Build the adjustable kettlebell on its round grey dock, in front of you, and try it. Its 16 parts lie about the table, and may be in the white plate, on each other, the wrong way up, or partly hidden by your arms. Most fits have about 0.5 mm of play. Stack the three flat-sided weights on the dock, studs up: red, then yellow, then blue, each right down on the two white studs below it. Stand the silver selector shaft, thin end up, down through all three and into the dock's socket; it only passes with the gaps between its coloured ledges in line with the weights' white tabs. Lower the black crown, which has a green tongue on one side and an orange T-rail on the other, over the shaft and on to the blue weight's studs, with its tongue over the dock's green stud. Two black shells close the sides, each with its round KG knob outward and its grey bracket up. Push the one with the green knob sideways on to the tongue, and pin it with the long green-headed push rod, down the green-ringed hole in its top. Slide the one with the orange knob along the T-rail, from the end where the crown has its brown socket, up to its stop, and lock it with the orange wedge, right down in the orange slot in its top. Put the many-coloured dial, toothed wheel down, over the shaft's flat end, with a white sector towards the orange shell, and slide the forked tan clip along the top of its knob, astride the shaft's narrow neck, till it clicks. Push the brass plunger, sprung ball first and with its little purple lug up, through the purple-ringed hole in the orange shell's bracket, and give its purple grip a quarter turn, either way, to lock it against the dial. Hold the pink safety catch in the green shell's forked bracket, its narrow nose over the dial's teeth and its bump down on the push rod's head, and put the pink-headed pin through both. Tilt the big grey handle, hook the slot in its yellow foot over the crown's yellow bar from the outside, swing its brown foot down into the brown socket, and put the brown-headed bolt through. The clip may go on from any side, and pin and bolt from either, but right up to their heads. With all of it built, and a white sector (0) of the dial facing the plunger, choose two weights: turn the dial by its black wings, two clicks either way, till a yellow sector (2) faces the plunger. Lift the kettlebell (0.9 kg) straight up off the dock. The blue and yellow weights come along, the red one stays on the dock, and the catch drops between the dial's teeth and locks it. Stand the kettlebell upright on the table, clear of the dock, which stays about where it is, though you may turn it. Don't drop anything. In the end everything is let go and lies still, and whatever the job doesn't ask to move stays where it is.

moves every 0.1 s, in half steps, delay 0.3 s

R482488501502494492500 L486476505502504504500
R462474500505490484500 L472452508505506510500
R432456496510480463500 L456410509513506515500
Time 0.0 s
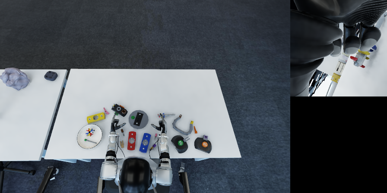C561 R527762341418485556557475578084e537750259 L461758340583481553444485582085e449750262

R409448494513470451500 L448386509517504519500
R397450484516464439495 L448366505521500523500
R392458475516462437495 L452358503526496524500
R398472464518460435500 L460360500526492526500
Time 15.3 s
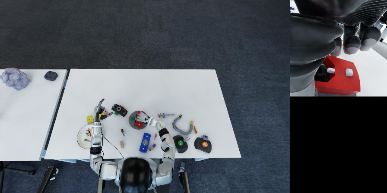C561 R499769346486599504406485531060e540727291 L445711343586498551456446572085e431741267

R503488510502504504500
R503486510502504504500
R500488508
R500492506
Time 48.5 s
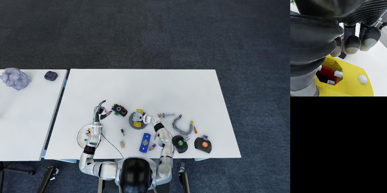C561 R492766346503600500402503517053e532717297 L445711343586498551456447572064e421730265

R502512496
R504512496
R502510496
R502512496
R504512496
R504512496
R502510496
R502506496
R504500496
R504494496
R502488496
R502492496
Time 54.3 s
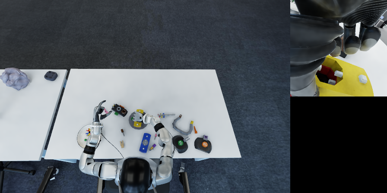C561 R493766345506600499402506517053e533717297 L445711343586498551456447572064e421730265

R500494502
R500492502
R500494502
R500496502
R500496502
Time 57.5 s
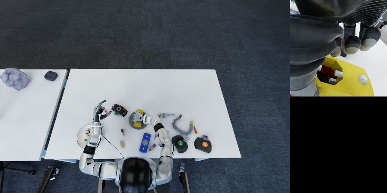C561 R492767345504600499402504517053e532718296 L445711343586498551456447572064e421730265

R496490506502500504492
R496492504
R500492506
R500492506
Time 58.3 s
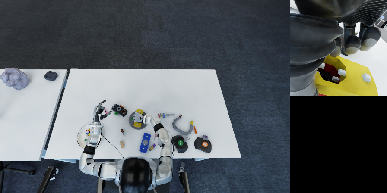C561 R493768345505600498401505516056e531718296 L445711343586498551456447572064e421730265

R496480498
R492464495
R492452496
R490464495
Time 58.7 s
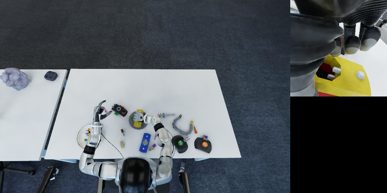C561 R494767346505600499402505518059e532717297 L445711343586498551456447572064e421730265

R488484493
R492498495
R496500496
R496498496
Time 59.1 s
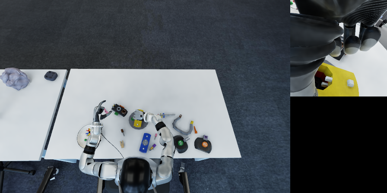C561 R494761346505600499402506518059e534714297 L445711343586498551456447572064e421730265

R494498496
R496500496
hold
hold
hold
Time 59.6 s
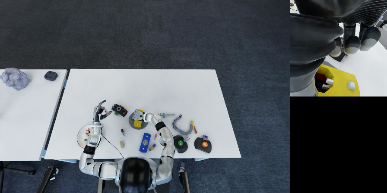C561 R493760346505600499402505518059e535715297 L445711343586498551456447572064e421730265

hold
R501502482505508510500
R502504464507516518500
R499504426516520525505
R496498402524522525505
R507494385529512512506
R517490383532502498505
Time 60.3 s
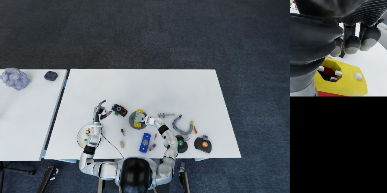C561 R496763341500600499403501525060e543720292 L445711343586498551456447572064e421730265

R527490388531494484500
R531492392529492478500
R525492410525494478500
R519496425521496481500
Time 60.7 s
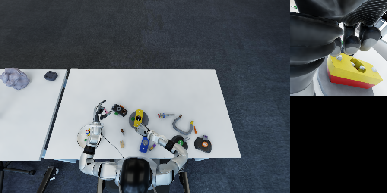C561 R500766321497599511406494533066e559729277 L445711343586498551456447572064e421730265

R507510455513498491500
R505528476508498496500
R499524490
R500514492
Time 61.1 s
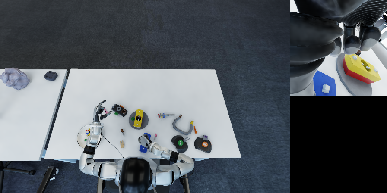C561 R506766306510597524405502530066e565730266 L445711343586498551456447572064e421730265

R498504492
R497504490
R497504490
R497504490
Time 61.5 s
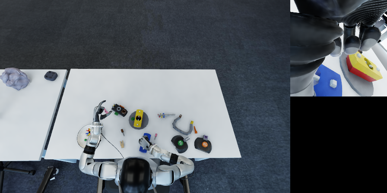C561 R507769305511596526405503530066e565731264 L445711343586498551456447572064e421730265

R498502494
R498500496
hold
hold
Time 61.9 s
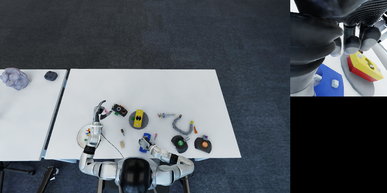C561 R506769305511596526405503530066e565731263 L445711343586498551456447572064e421730265

hold
hold
hold
R500510500
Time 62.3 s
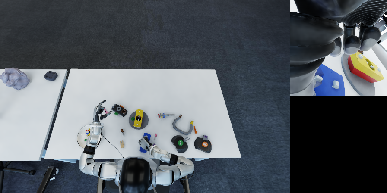C561 R506769304511596526405503530066e565731263 L445711343586498551456447572064e421730265

R500520498
R502526500
R502526502
R500522500502500500489
R498516496500500500489
R498510496500500500460
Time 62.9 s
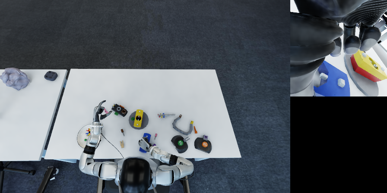C561 R506772304510596526405502530066e564732262 L445711343586498551456447572064e421730265

R498504500500500500460
R500502500500500498460e500496508
R500504500500500498460e501496510
R500504500500500498460
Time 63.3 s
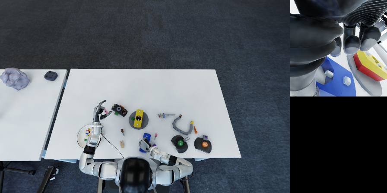C561 R506774303510596526404502530053e563733261 L445711343586498551456447572064e421730265

R502494500
R502484500
R502466498
R498450500
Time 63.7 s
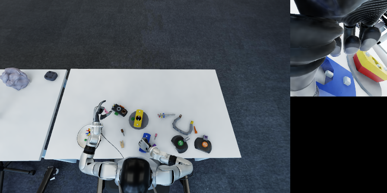C561 R505774303510596527404502529053e564733262 L445711343586498551456447572064e421730265

R496460504
R494476502
R496490504
R496492504
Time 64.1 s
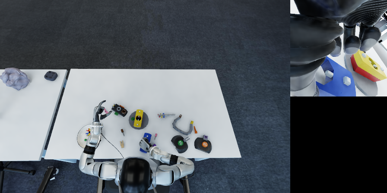C561 R506770303512596526405504529053e565731263 L445711343586498551456447572065e421730265

R498492506
R498492506
R498494504
R498496502
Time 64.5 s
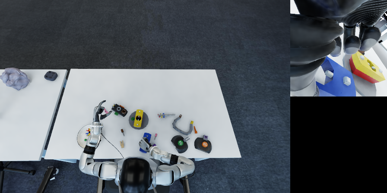C561 R506769303512596525404504529053e565730263 L445711343586498551456447572065e421730265

hold
hold
hold
hold
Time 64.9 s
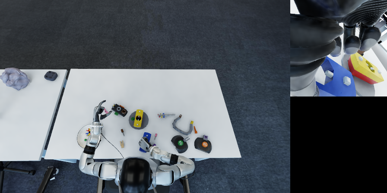C561 R506768303511596526404503529053e565730264 L445711343586498551456447572065e421730265

R499482516500500502490
R500464530
R497458550498498502490
R496466562496498502490
R496474572494498504490
R493480577494498502490
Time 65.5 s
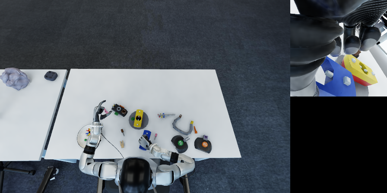C561 R505764307510596528404502529053e565728267 L445711343586498551456447572065e421730265

R489482579494498502490
R485482581
R495488556
R492490559498500500490
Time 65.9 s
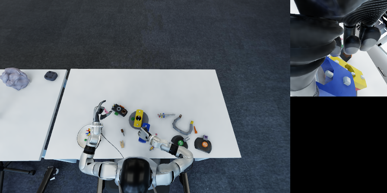C561 R503758319508596526404501526053e563724275 L445711343586498551456447572065e421730265

R484488567500496498490
R479486579
R492492559498500498490
R495498548500500498490
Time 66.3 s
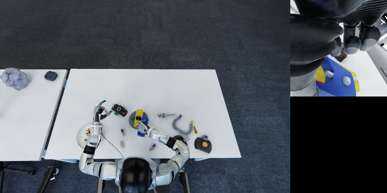C561 R500756330507597525403501524053e558722283 L445711343586498551456447572065e421730265

R491496545502498498490
R487494543504496498490
R494494540
R498494534504498498490
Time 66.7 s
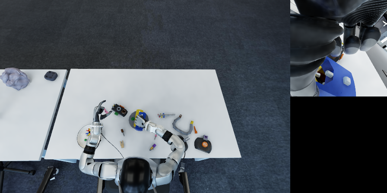C561 R496756339507597525402502521053e551720289 L445711343586498551456447572065e421730265

R500494526
R499498522
R499500518504500498490
R497502520
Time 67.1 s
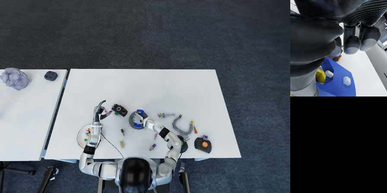C561 R494756344507596526402502519053e546719292 L445711343586498551456447572065e421730265

R499502520506500498490
R499502520
R503496516
R503492514
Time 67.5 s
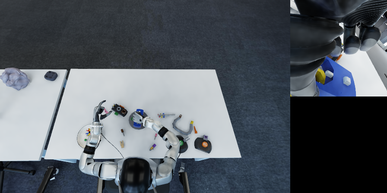C561 R493758345507596526402503517053e544719293 L445711343586498551456447572065e421730265

R503488512
R505488512
R503488510
R503488510
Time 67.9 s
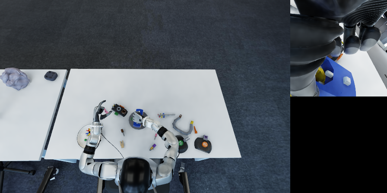C561 R492759346508596527402503517053e543719293 L445711343586498551456447572065e421730265

R502492508
R502494506
R502496504
R500496502
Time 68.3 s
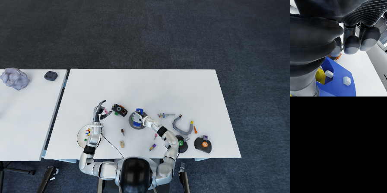C561 R492758347508596527402503517053e543719294 L445711343586498551456447572065e421730265

hold
hold
hold
hold
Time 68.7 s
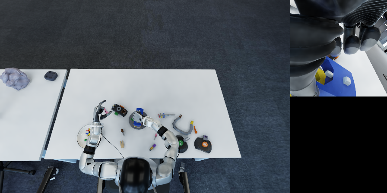C561 R493758347508596528402503518053e543719294 L445711343586498551456447572065e421730265

R500504500498498502490
R500510500
R500512500
R500514498
R500516498
R500516496
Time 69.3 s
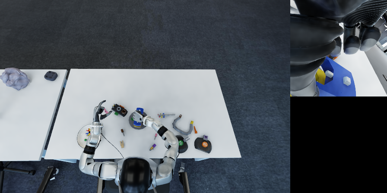C561 R493758348507596528402502518053e543719294 L445711343586498551456447572065e421730265

R500518496
R500518494
R500520496
R500522496
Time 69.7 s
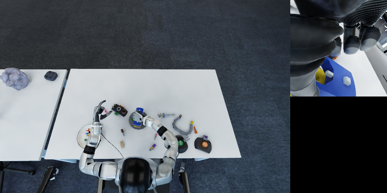C561 R493759348507596528402502517053e542719294 L445711343586498551456447572065e421730265

R500518496
R502516494
R504518492
R504516492
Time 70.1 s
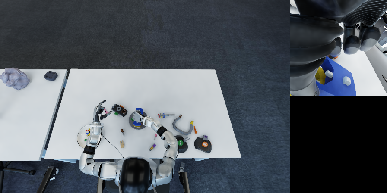C561 R492760349506596529401501517053e541720294 L445711343586498551456447572065e421730265

R504516492
R504518492
R504516492
R504514492
R504514492496498496490
R502512492
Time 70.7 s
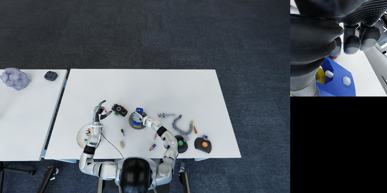C561 R492760349505595529401500517053e541720294 L445711343586498551456447572065e421730265

R504512494
R504512494
R502510494
R502510494
R502512494
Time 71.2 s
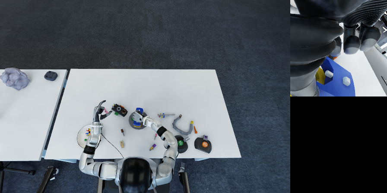C561 R492760349505595530401500517053e541720294 L445711343586498551456447572065e421730265

R502510494
R502510494
R500510492
R502510492
R502510494
R502510494
R504502492
R503492488
R501494488
R500494492
R500494500
R500494500
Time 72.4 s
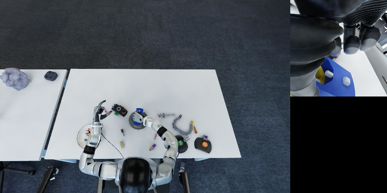C561 R493760348507595529401502516053e542720293 L445711343586498551456447572065e421730265

R500496500
R498496500
R498496500
R498496500
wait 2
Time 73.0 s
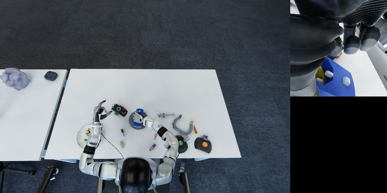C561 R493760347508596528401503516053e543720293 L445711343586498551456447572065e421730265

hold
R498498502498502500490
R496498504
R498498504
hold
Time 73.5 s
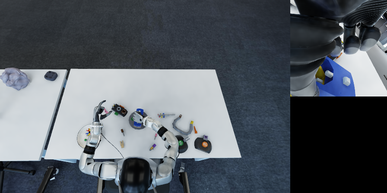C561 R493760347507596527401502517053e543720293 L445711343586498551456447572065e421730265

hold
hold
hold
R498500502
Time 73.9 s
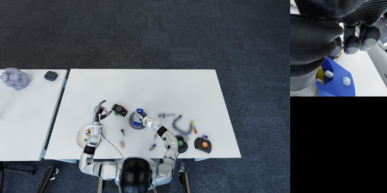C561 R493760347507596526402503518053e542720294 L445711343586498551456447572065e421730265

R498502502
R500504502
R500506502
R500508502
R500508502
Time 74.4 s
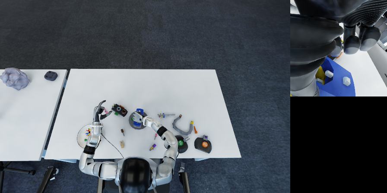C561 R493760348507596526402503518053e542720294 L445711343586498551456447572065e421730265

R500510500
R500512500
R500510500
R500508500
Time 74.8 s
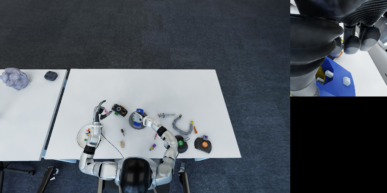C561 R493761348507596526402503518053e541720294 L445711343586498551456447572065e421730265

R500508500
R500508500
R500508498
R500508498
